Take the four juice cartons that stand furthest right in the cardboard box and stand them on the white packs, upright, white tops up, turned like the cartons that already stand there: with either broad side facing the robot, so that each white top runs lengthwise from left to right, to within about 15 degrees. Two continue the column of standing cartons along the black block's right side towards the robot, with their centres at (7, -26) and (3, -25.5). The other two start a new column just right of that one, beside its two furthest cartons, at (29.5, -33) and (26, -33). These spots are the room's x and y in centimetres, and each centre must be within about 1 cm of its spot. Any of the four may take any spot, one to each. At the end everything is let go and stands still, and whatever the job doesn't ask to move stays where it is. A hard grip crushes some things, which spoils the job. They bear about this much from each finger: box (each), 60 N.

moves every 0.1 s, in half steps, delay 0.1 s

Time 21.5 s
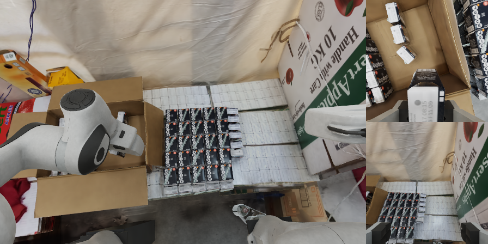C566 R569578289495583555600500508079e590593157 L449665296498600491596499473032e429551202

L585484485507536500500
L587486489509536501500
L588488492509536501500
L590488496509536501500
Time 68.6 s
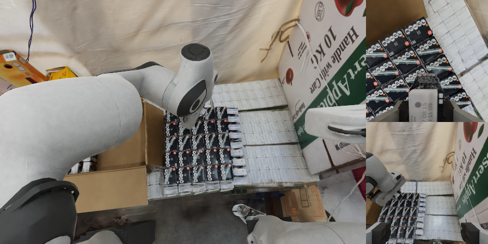C566 R569578289495583555600500508079e590593157 L519666335511599496543499590032e447561255

L575498545502478511500
L574498547502478511500
L575498550504476509500
L575500550505476510500
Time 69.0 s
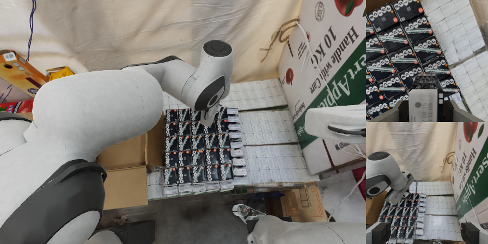C566 R569578289495583555600500508079e590593157 L533668339511599495534501594032e453567261

L575500550505476510500
L577500551505476510500
L577498551505476510500
L577498554507476511500
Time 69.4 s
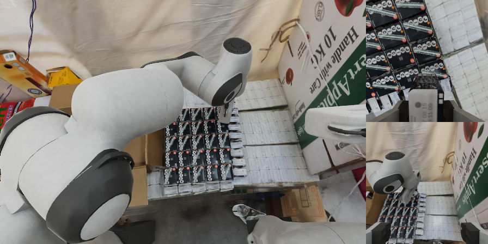C566 R569578289495583555600500508079e590593157 L547670342512599495525502597032e461575267

L577500554507476511500
L579502555508474510500
L579504555508474510500
L576508555508474510500
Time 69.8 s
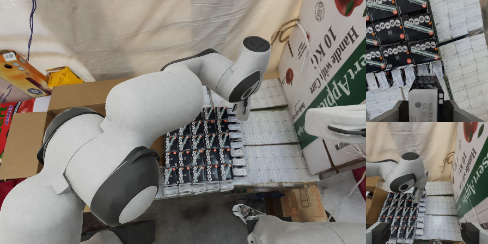C566 R569578289495583555600500508079e590593157 L560672346512599495515503599032e469586271

L576512555508474510500
L567526552508474510500
L557540548509474508500
L534556543511478509500
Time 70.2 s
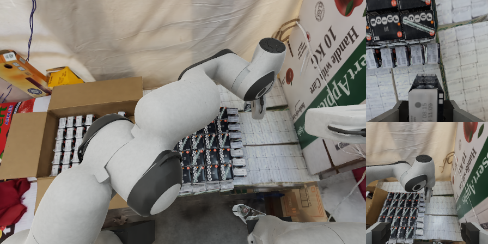C566 R569578289495583555600500508079e590593157 L572679349512599495505505600032e477599273

L514566537511482509500
L500540533511486509500
L491530532512488507500
L487520532512488507500
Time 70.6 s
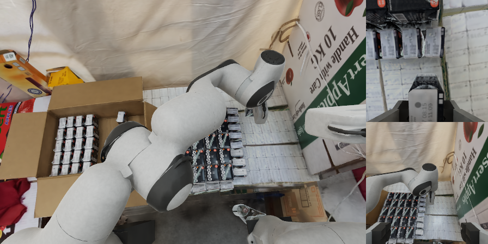C566 R569578289495583555600500508079e590593157 L575692350512599494501506600032e482610275

L486516529512490507500
L487506528513490506500
L488504526513492506500
L490500524513492506500
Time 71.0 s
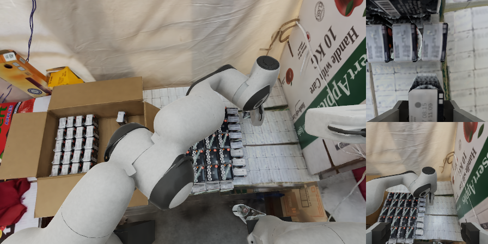C566 R569578289495583555600500508079e590593157 L574697351512599494499506600032e482613276

L488500523512492507500
L486498522512494507500
L486496522512494507500
L486494522512494507500
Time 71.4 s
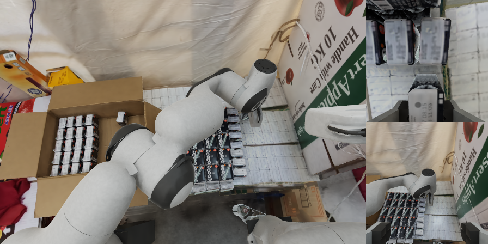C566 R569578289495583555600500508079e590593157 L573701351512599494499506600032e482615276

L486494522512494507500
L486492522512494507500
L489488521513494506500
L489482521513494506500
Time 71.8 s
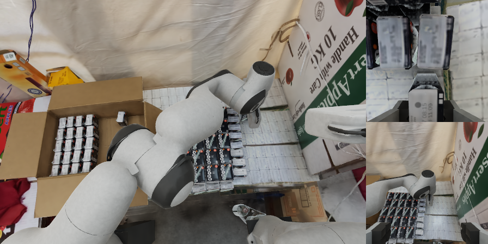C566 R569578289495583555600500508079e590593157 L573703351511599495499506600032e482616276

L490478520512494507500
L488476519512494507500
L488476519512494507500
L488476519512494507500
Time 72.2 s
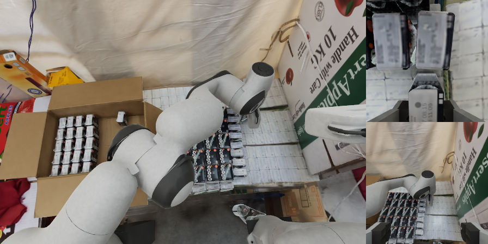C566 R569578289495583555600500508079e590593157 L573704351512599496498504600032e482616276

L488476516510496506500
L492478509506498506500
L495480504
L496488500
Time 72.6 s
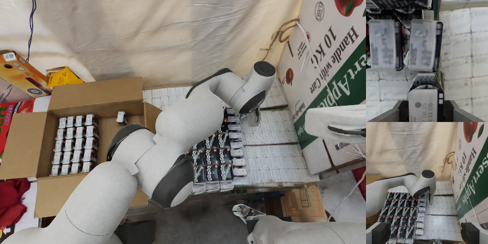C566 R569578289495583555600500508079e590593157 L572701354510600501496500600032e482615276

L493496496
L494502494
L494504494
L496504495
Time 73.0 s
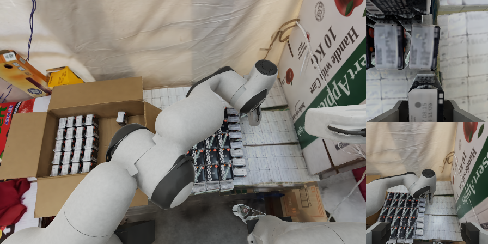C566 R569578289495583555600500508079e590593157 L572701354508600500496500600032e482614276

L498502499
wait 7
L493506503
L488512504
L488514504
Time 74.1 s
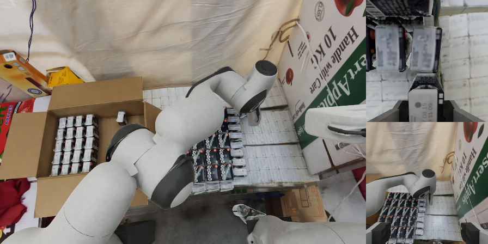C566 R569578289495583555600500508079e590593157 L571701353508600500496500600032e482614276

L489518502
L492518505
L495518504
L500520504
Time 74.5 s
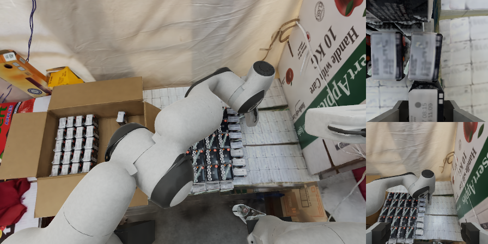C566 R569578289495583555600500508079e590593157 L569703354506600499496501600032e482614276

L502522504
L504522505
L504520505
L506518506
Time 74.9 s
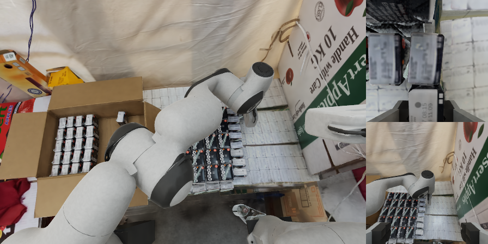C566 R569578289495583555600500508079e590593157 L568704353506600499496501600032e482614276

L506516506
L506514506
L506514509
L506514509
L506514506
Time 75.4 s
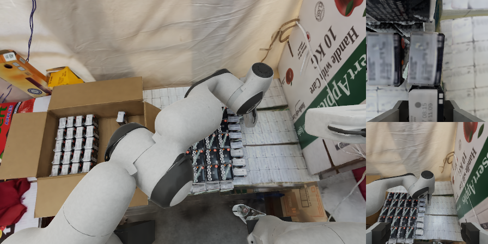C566 R569578289495583555600500508079e590593157 L569704353507600500496501600032e482614276

L504512505
L503508502
L503506502
L503506502
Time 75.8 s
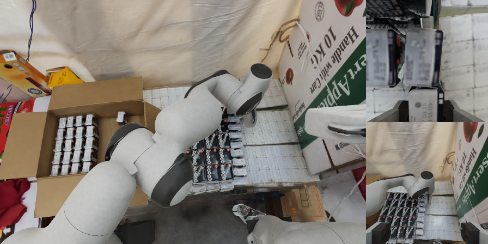C566 R569578289495583555600500508079e590593157 L569705354508600500496500600032e482615277

L503506502
L502506501
L502506501
L502506501
L502506501
L502506501
L502506501
L503506499
L503506499
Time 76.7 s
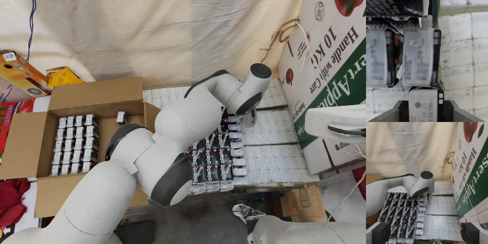C566 R569578289495583555600500508079e590593157 L569705354508600500497500600032e482615277

L501506498499498502514
L501506498499498502508
hold
L503490499
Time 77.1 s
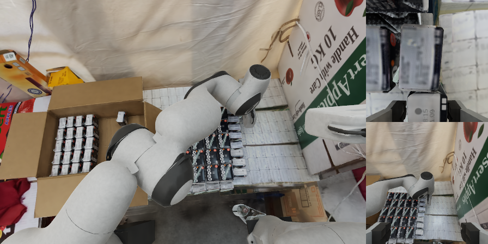C566 R569578289495583555600500508079e590593157 L568709354508600499496501600036e482617277

L504480500
L504476498
L502482494
L498488492
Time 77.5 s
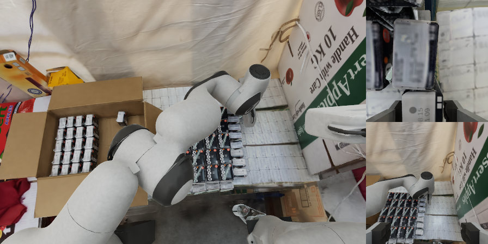C566 R569578289495583555600500508079e590593157 L570707355509600501496500600038e482618277

L495472490
L493454493
L489428495
L485412493499500502500
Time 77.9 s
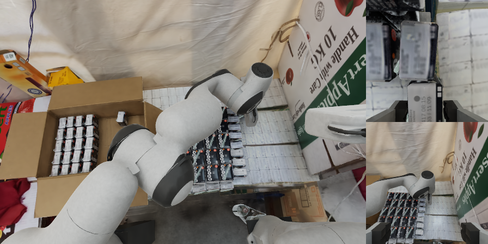C566 R569578289495583555600500508079e590593157 L570702355508600501497500600038e482615276

L473404490499502502500
L464406486499504502500
L437424484498512503500
L415442482498518503500
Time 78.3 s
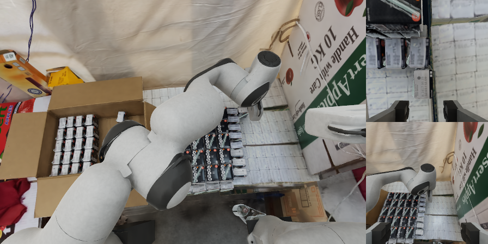C566 R569578289495583555600500508079e590593157 L569688355508600503498498600038e479606275

L395462479498524503500
L386472475498526503500
L383480471499528502500
L387482466500528500500
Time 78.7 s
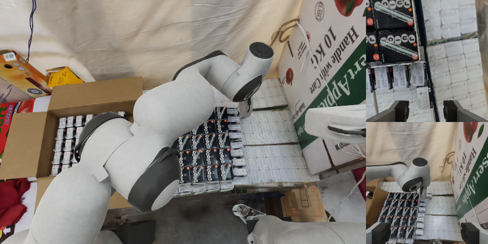C566 R569578289495583555600500508079e590593157 L556682355506600502510498600038e473593274

L389484466500530500500
L390486464502530501500
L389486466503530499500
L389486466503530499500
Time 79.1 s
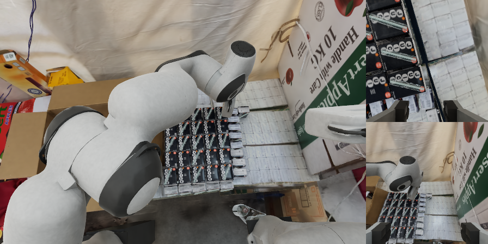C566 R569578289495583555600500508079e590593157 L542680353505600501523498597038e465583271

L389488466503530499500
L388488467503530499500
L390488468503530499500
L391488467503530499500
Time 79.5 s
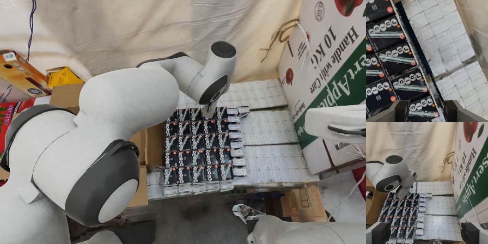C566 R569578289495583555600500508079e590593157 L527679351504600501537497593038e457575268

L393488468503532499500
L394488466504532500500
L394488466504532500500
L394488466504530500500
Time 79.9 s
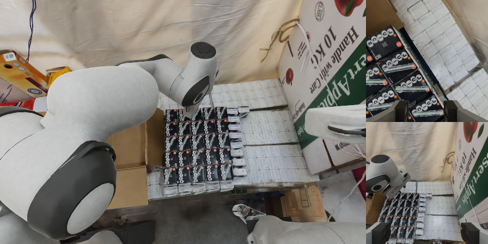C566 R569578289495583555600500508079e590593157 L513677350503600502551497586038e451568264

L395488467503530499500
L394488469503532499500
L395490467503532499500
L397490468503532499500
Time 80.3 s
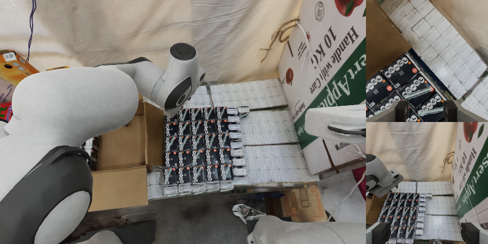C566 R569578289495583555600500508079e590593157 L498676348501600502563497577038e445564260

L398490466504532498500
L400490468504532498500
L400490468504532498500
L398490466506532499500
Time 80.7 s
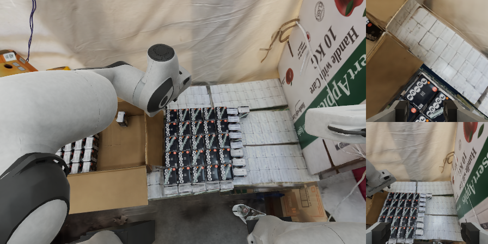C566 R569578289495583555600500508079e590593157 L484675346501600503575497566038e440560255

L400490468506534499500
L401490466504534500500
L400492468504534500500
L400492468504536500500
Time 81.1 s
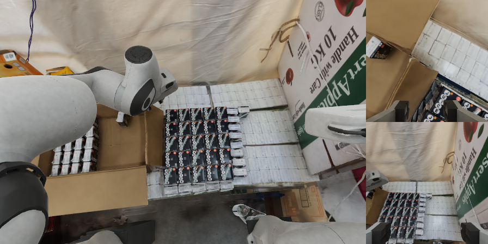C566 R569578289495583555600500508079e590593157 L470674344500600504585498552038e436557250

L399494469507536500500
L397496468507536500500
L397500468506538502500
L397504468506538502500
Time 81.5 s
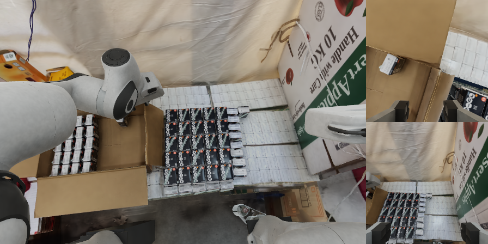C566 R569578289495583555600500508079e590593157 L456673342500600505594498535038e433555246

L400512470506540502500
L402518471506540502500
L416538473506540502500
L428554476505540503500
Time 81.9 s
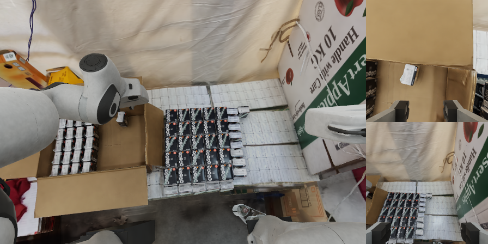C566 R569578289495583555600500508079e590593157 L441676340500600507599499515038e430554245

L449568480503534502500
L465574488502526501500
L477576495502520501500
L484562499502514501500
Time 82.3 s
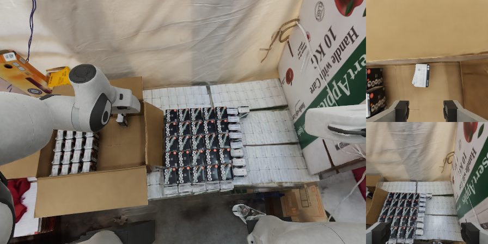C566 R569578289495583555600500508079e590593157 L436683338500600508600499502038e429555247

L486556500502510501500
L485548502502508501500
L483542504503508502500
L483538504502508504500
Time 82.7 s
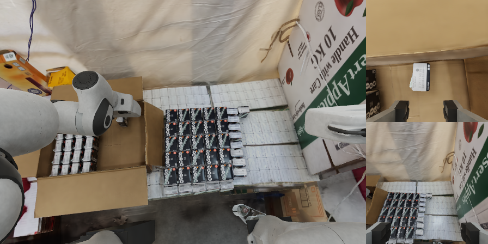C566 R569578289495583555600500508079e590593157 L435689338501600507600499500038e428557252

L483538504502508504500
L485536502501506503500
L488536504502506501500
L487534506502506501500
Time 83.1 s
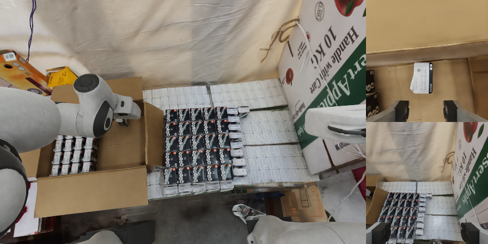C566 R569578289495583555600500508079e590593157 L435692337501600507600499499038e427559254

L489530507503506502500
L489524507503506502500
L489520507503506502500
L490518505501506503500
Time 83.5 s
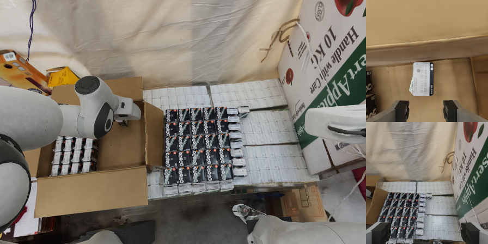C566 R569578289495583555600500508079e590593157 L434693338501600508600499499038e427559256

L490516505501506503500
L490516505
L491516504
L495512504
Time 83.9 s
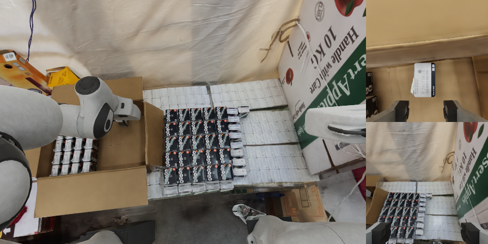C566 R569578289495583555600500508079e590593157 L433694338500600508600500497038e427560257

L496508502
hold
hold
L500494500
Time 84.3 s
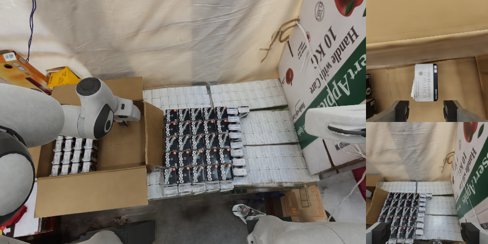C566 R569578289495583555600500508079e590593157 L433696338500600508600500496038e427561258

L498494499
L499496497
L499496497
L500496496
L502496497
L502496497
L502496497
L502510497500500500517
L501520498500500500517
L503528499500498500508
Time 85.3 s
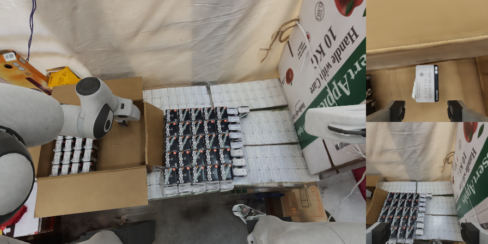C566 R569578289495583555600500508079e590593157 L433696339500600508600500496057e426561259

L503528499
L501534498
L502534501
L501534503
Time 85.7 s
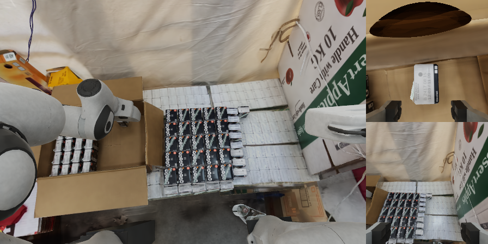C566 R569578289495583555600500508079e590593157 L433698338500600508600500495056e426562260

L502534504
L502534504
L503530507
L505524508
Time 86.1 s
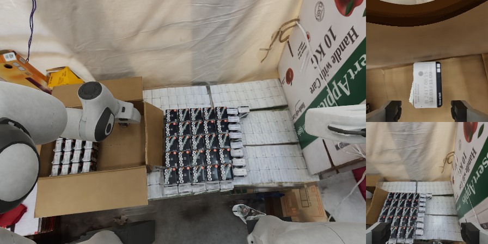C566 R569578289495583555600500508079e590593157 L433701338500600508600500495056e426563262

L505520508
L506516509
L506514509
L506512509
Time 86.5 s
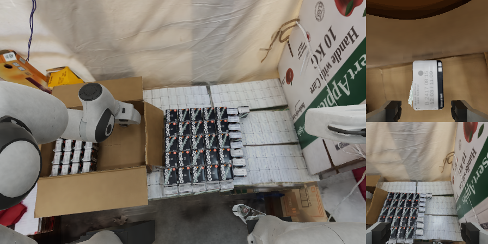C566 R569578289495583555600500508079e590593157 L433702338500600508600500495056e426564263

L506514509
L505512508
L503510507
L502506504
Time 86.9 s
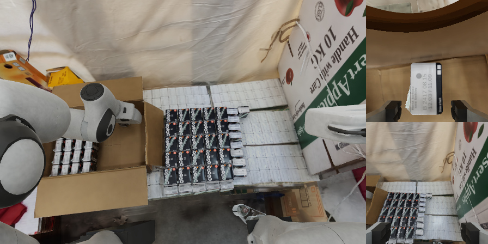C566 R569578289495583555600500508079e590593157 L433703339500600508600500497056e426564264

hold
hold
L498496499
L498496499
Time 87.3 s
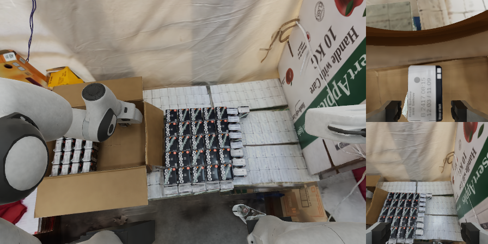C566 R569578289495583555600500508079e590593157 L433704339500600508600500497056e427565265

L498496499
L499496497
L499496497
L499496497
L499496497
L499496497
L499496497500500500495
L499496497500500500495
L499496497500500500494
L499496497500500500494
L499496497500500500495
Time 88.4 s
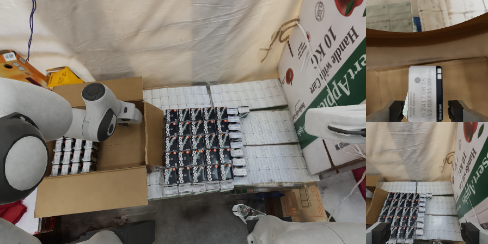C566 R569578289495583555600500508079e590593157 L433704339500600508600500497039e427565265

L499496497500500500494
L499496497500500500494
L499496497500500500494
L499496497500500500494
